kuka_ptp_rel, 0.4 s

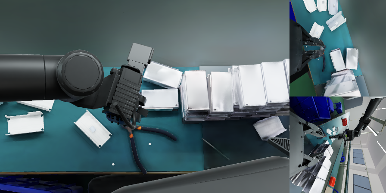R joints 36 -95 58 -118 -5 -56 -45, 149 -213 191, 68 68 -26, 71 -71 0, 70. L joints -84 33 -115 -115 147 23 65, 279 60 63, 0 -1 -100, -39 -92 1, 18. Camera 148 35 836, 22 -2 -97, -11 -99 0

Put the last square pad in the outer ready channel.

R: GRIP(69.9)
L: PTP_REL {A1 -1.52, A2 8.52, A3 -1.29, A4 -3.11, A5 -1.67, A6 1.28, A7 -1.61}
L: GRIP(2.7)
